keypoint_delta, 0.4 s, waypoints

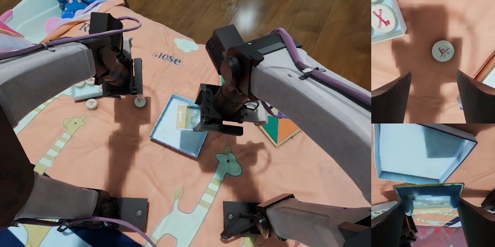R 28 466 191, -19 98 1, -5 0 -100, 70. L -183 524 293, -1 93 36, 100 -1 5, 62. Camera 601, -2 94 35, 100 2 0

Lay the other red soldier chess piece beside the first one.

R500500500500500495500500505 L512516506502501498493501494
